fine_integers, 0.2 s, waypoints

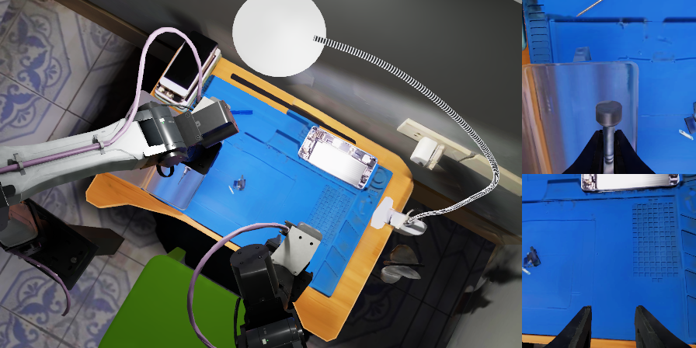R 250 -104 125, 59 13 -80, 9 -99 -10, 28. L 316 135 78, 19 1 -98, 7 -100 0, 6. Camera 226 -69 975, 13 8 -99, 55 -83 0
25029,-10449,12488,-28657,-754,-9374,2760,31643,13455,7849,-31192,-1060,-2963,604

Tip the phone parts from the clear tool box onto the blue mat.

25184,-10564,12637,-28670,-656,-9646,2748,31641,13451,7849,-31194,-1048,-2960,0
